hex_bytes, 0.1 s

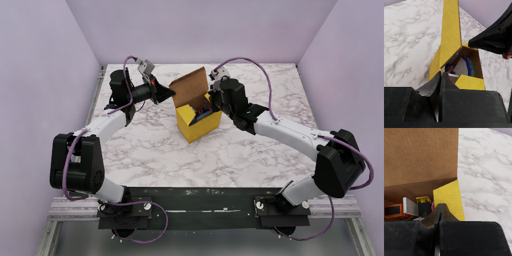R 79 643 493, -38 41 83, 91 0 42, 0. L -76 613 499, 86 10 50, 50 -38 -78, 2. Camera 848, 0 88 48, 100 0 0

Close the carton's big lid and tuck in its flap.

8007FA79B8157BD7F1FFF800800800800800800FFF
